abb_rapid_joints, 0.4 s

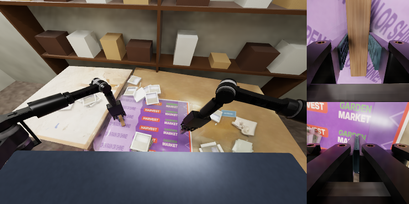R joints -14 36 -111 86 71 55, 363 -178 149, 0 24 -97, 1 -97 -24, 0. L joints 21 63 -61 101 -73 117, 517 265 15, -1 0 -100, 45 -89 0, 27. Torso joints 324. Base. Camera 110 -2 773, 61 1 -79, 1 -100 0
T_ROB_R: MoveAbsJ [-13.8,35.6,-110.7,86.5,70.9,54.5], vmax, fine, tool0;
T_ROB_R: g_MoveTo 0.0;
T_ROB_L: MoveAbsJ [20.5,62.9,-61.3,101.5,-73.5,117.2], vmax, fine, tool0;
T_ROB_L: g_MoveTo 27.2;
Set_torso [323.8];
Set_base [0.0,0.0,0.0];

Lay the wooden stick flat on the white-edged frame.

T_ROB_L: MoveAbsJ [20.4,62.6,-61.8,101.4,-73.7,117.1], vmax, fine, tool0;
T_ROB_L: g_MoveTo 0.0;
Set_base [0.0,0.0,0.1];
